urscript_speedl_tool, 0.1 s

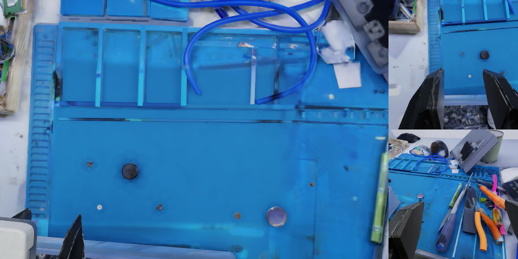R 208 363 -190, -24 28 93, 97 4 24, 80. L -120 404 -69, 7 79 62, 100 -1 -9, 36. Camera 497, -2 100 1, 100 2 0

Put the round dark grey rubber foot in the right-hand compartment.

speedl(in_tool([0.000, 0.000, 0.000, 0.00, 0.00, 0.00]), a=5) # right
rq_move(0) # right
speedl(in_tool([0.048, 0.031, 0.047, 0.02, -0.07, 0.04]), a=5) # left
rq_move(135) # left
